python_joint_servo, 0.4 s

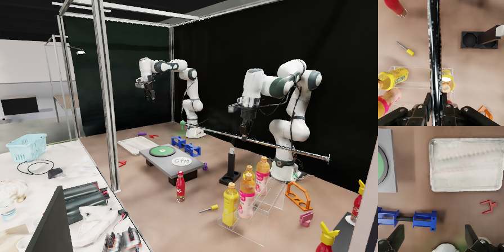R joints 8 -1 1 -93 -1 83 6, 502 -445 448, -15 -4 -99, 4 -100 3, 87. L joints -2 -25 3 -129 -2 106 71, 432 532 380, 2 -6 -100, -93 -36 1, 18. Camera 1284 1222 755, -56 -78 -28, -82 58 0
right.servo_j([0.147, -0.019, 0.018, -1.616, -0.020, 1.451, 0.100])
right.gripper.move(0.087)
left.servo_j([-0.037, -0.428, 0.058, -2.244, -0.041, 1.844, 1.245])
left.gripper.move(0.018)

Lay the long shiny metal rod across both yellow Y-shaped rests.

left.servo_j([0.055, -0.312, 0.105, -2.158, 0.035, 1.860, 1.166])
left.gripper.move(0.000)
